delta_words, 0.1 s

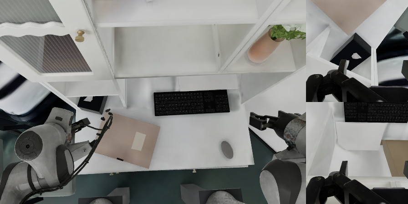R 384 703 148, -2 89 46, -100 1 -6, 89. L -287 882 125, 0 97 26, -88 13 -46, 89. Camera 1290, 2 97 26, 100 -2 0

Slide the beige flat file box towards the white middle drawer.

L left 5 down 89 away 18 tipnear 7 ccw 13 tipright 5
